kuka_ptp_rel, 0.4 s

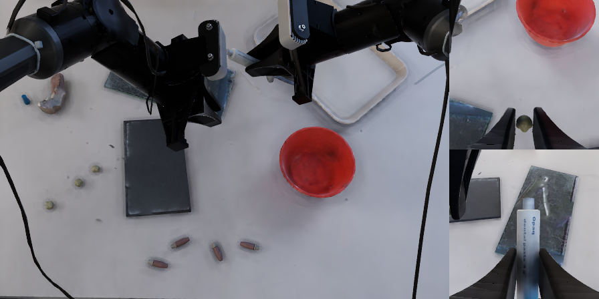R joints 0 122 -84 59 65 -116, 407 -67 114, 2 77 -63, 100 0 4, 16. L joints -30 113 -77 -49 51 90, 328 -5 102, -2 -60 -80, -100 -3 4, 15. Camera 4 8 704, 41 -5 -91, 2 -100 6

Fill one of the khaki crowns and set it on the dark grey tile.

R: GRIP(0.0)
L: PTP_REL {A1 -6.66, A2 -0.81, A3 1.49, A4 18.94, A5 0.81, A6 -19.66}
L: GRIP(0.0)
